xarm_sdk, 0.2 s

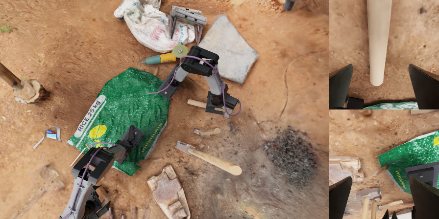R 70 -489 233, 1 3 -100, -95 31 0, 87. L 258 262 83, 16 4 -99, 42 -91 3, 86. Camera 160 -84 1160, -10 14 -98, 81 58 0
right.set_servo_cartesian([70.2, -489.1, 233.3, -180.0, 1.5, -108.2])
right.set_gripper_position(848)
left.set_servo_cartesian([257.6, 261.9, 83.3, 178.2, -9.5, 25.0])
left.set_gripper_position(844)

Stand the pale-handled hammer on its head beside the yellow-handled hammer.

right.set_servo_cartesian([70.2, -489.0, 233.4, -180.0, 1.5, -108.2])
right.set_gripper_position(850)
left.set_servo_cartesian([249.4, 262.7, 77.1, 180.0, -10.8, 21.9])
left.set_gripper_position(846)
